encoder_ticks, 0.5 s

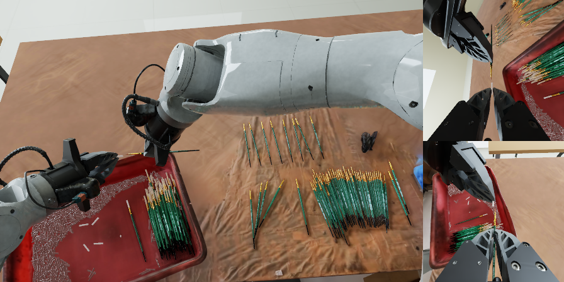R joints -144 83 142 -88 105 28 28, 409 143 209, 3 50 -87, 100 -8 -1, 4. L joints 154 -14 -148 -128 -9 -3 -35, 404 223 207, 63 -54 -55, -63 5 -77, 2. Camera 97 47 751, 51 -7 -86, -14 -99 0
408,2989,3665,1049,3244,2370,2370,4,3798,1889,362,589,1947,2016,1655,2

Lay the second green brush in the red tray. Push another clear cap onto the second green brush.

408,2989,3666,1049,3243,2370,2370,0,3798,1901,365,598,1945,2017,1663,0
